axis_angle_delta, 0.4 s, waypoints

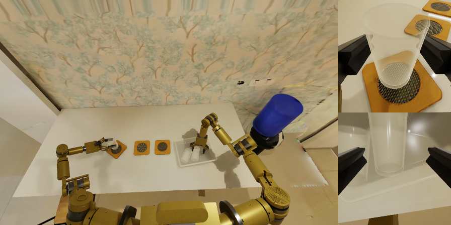R 463 -217 90, -11 3 -99, -27 -96 0, 81. L 577 515 114, 44 -76 -48, -86 -50 0, 62. Camera -46 28 1281, 62 -1 -78, -4 -100 -2

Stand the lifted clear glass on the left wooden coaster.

right position: -0.7 -0.1 -1.9; rotation: 0.23 0.97 -0.10 9.1; gripper: 8.2
left position: -0.5 0.0 -1.3; rotation: -0.61 0.79 0.02 0.2; gripper: 5.2
